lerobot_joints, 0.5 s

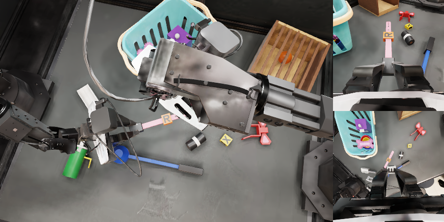R joints 1 24 -38 -14 106 119, 39 -6 262, 22 -3 -98, -51 -86 -8, 25. L joints -22 4 54 99 42 -138, 1 91 72, 41 -71 -58, -86 -50 1, 23. Camera -115 -29 700, 28 8 -96, 24 -97 -1
{"right_j1.pos": 1.1, "right_j2.pos": 24.4, "right_j3.pos": -37.9, "right_j4.pos": -14.5, "right_j5.pos": 106.0, "right_j6.pos": 119.0, "right_grip.pos": 36, "left_j1.pos": -21.6, "left_j2.pos": 3.8, "left_j3.pos": 54.4, "left_j4.pos": 99.4, "left_j5.pos": 41.5, "left_j6.pos": -137.7, "left_grip.pos": 33}

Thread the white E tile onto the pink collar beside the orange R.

{"right_j1.pos": -7.2, "right_j2.pos": 19.2, "right_j3.pos": -19.6, "right_j4.pos": -13.1, "right_j5.pos": 104.1, "right_j6.pos": 139.7, "right_grip.pos": 0, "left_j1.pos": -21.6, "left_j2.pos": 3.8, "left_j3.pos": 54.4, "left_j4.pos": 99.4, "left_j5.pos": 41.5, "left_j6.pos": -137.7, "left_grip.pos": 0}
